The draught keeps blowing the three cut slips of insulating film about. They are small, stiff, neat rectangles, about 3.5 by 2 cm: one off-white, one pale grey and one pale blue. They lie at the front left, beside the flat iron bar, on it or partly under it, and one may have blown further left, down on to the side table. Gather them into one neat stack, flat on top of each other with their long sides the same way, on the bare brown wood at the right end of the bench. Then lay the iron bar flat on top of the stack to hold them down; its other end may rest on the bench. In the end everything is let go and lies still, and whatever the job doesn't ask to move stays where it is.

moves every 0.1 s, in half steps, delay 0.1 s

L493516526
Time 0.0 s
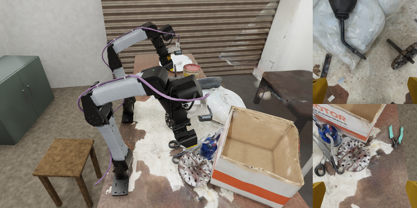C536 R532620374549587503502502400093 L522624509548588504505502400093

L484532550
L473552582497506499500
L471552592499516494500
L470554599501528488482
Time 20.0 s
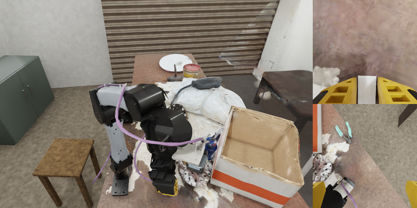C536 R520618329545587480454503411093 L509701363516593466407503464021

L501498433480502496500
L497498448484504499500
L493496459487504500500
L492498466487504500500
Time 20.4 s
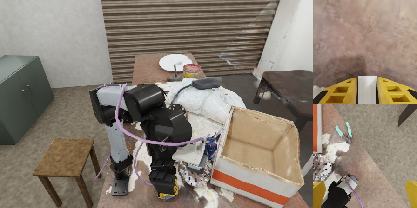C536 R520618329545587480454503411093 L510701358518591463407503463020

L491498469488504499500
L491498469488504499500
L491498469488504499500
L491498469489504501500
L491498469488504499500
L491498469488504499500
L491498469488504499500
L491498469489504501500
L491498469489504501500
L491498469489504501500
L491498469489504501500
L491498469489504501500
L491498473489504501500
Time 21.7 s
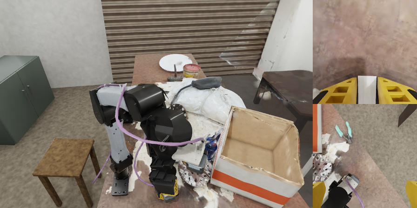C536 R520618329545587480454503411093 L511701357518591462407503463020

L490498476489504501500
L490498476489504501500
L490498476489504501500
L490498476489504501500
L490498476491504500500
L492498479492504502500
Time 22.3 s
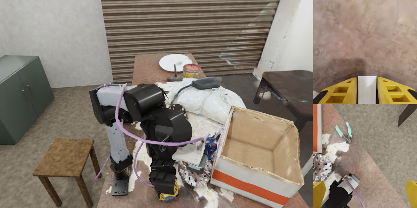C536 R520618329545587480454503411093 L511701356519590461407503463020

L491498482492504502500
L492498484492504502500
L492498484494504501500
L492498484494504501500
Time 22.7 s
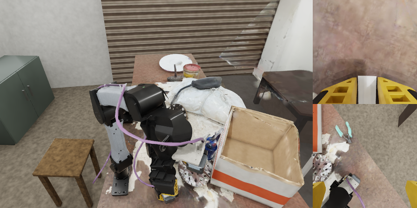C536 R520618329545587480454503411093 L511701355519590460407503463020

L493498486495504503500
L491498486495504503500
L493498486495504503500
L493498486495504503500
L493498486494504501500
L493498486494504501500
L493498486494504501500
L493498486495504503500
L497500493498502501517
L503500501500500500517
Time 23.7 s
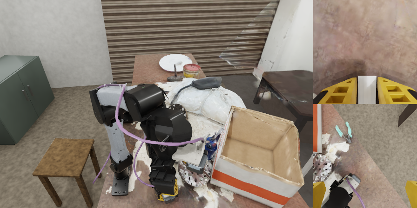C536 R520618329545587480454503411093 L511701355519590460407503463023

L501500502500500500511
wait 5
L498480501497500499500
L498460501493500499500
L498432501489500496500
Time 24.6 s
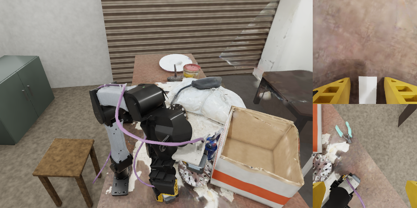C536 R520618329545587480454503411093 L511701355520589460407504463037

L498402501487500495500
L498374510488500497500
L498348519487500500500
L496330551484500499500
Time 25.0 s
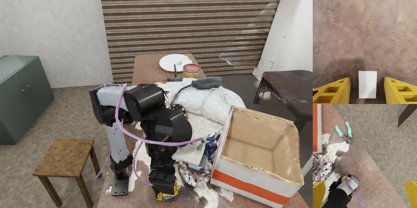C536 R520618329545587480454503411093 L510700357519590461407504463037

L496316578480500496500
L493322608478502495500
L504332614471502492500
L511358615471478490500
